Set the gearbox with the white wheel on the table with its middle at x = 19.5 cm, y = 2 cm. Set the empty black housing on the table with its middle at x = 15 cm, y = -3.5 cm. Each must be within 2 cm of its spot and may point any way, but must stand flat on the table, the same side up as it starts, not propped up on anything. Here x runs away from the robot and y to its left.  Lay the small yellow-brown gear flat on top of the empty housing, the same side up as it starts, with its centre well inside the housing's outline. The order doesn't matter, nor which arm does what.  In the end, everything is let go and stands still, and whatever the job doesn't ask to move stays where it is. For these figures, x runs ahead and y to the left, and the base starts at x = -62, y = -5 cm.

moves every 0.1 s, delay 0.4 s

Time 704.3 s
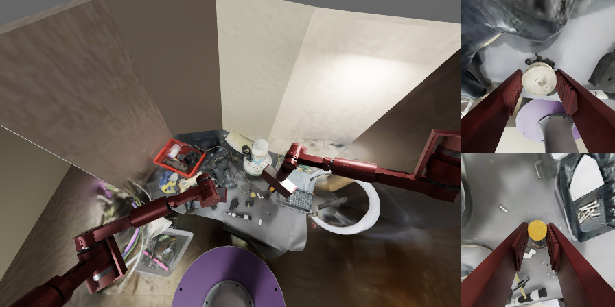C559 R558706319501600501570500428021e630585286 L481706303500600500598500519038e407631249 E500559

L518499510500455500500
L515499509500458500500
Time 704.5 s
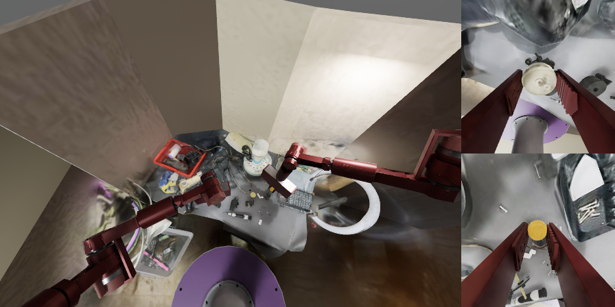C559 R558706319501600501570500428021e630585286 L484706304500600500589500545038e413632248 E500559

L511501508500464500500e511495505
L508503506500471499500e504495507
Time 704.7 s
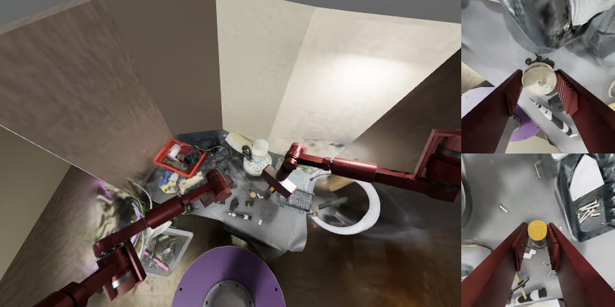C559 R558706319501600501570500428021e630585286 L489706307500600500560500580038e421632246 E500559

L503504505501484500500
L502505502501495500500
